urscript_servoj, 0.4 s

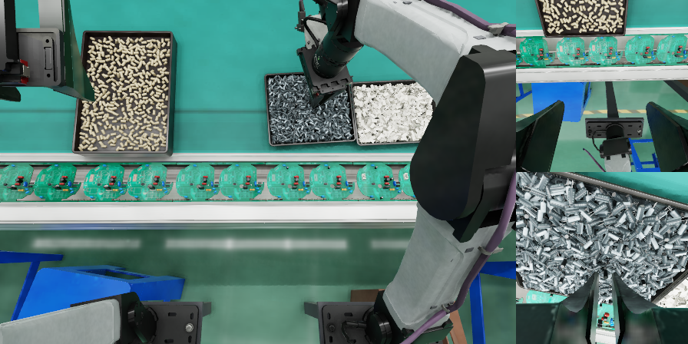R joints 11 119 99 -51 -2 -7, 438 -122 83, 32 11 -94, 31 -95 0, 14. L joints 11 85 109 -88 6 10, 271 250 308, 46 -2 -89, -1 -100 1, 87. Camera 55 6 558, 41 0 -91, 0 -100 0
servoj([0.1920, 2.0784, 1.7284, -0.8824, -0.0432, -0.1142]) # right
rq_move(215) # right
servoj([0.1926, 1.4848, 1.9074, -1.5274, 0.1062, 0.1779]) # left
rq_move(0) # left

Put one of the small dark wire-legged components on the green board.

servoj([0.1920, 2.0768, 1.7380, -0.8934, -0.0432, -0.1141]) # right
rq_move(255) # right
